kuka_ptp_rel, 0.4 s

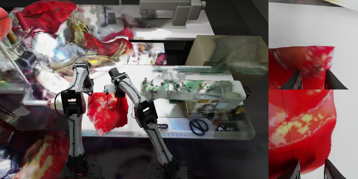R joints 34 149 139 -66 2 -63, 471 72 48, 24 11 -96, 96 9 25, 31. L joints 6 145 132 -80 0 -90, 474 275 39, -5 0 -100, 99 10 -5, 30. Camera -120 -45 984, 56 2 -83, 4 -100 1

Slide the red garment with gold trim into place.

R: PTP_REL {A1 -0.31, A2 1.38, A3 1.39, A4 0.62, A5 0.06, A6 -0.45}
R: GRIP(30.3)
L: PTP_REL {A1 -0.06, A2 3.06, A3 4.93, A4 -1.86, A5 0.02, A6 -0.05}
